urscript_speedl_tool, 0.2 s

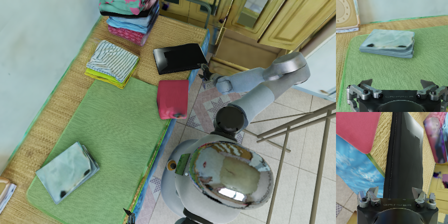R 209 1160 675, -37 61 70, -19 -79 58, 74. L -255 1054 -205, -66 58 48, 60 2 80, 103. Camera 1233, 0 95 30, 100 0 0

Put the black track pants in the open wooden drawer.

speedl(in_tool([-0.093, -0.031, -0.029, -0.46, 0.44, -0.11]), a=5) # right
rq_move(42) # right
speedl(in_tool([0.000, 0.000, 0.000, 0.00, 0.00, 0.00]), a=5) # left
rq_move(0) # left
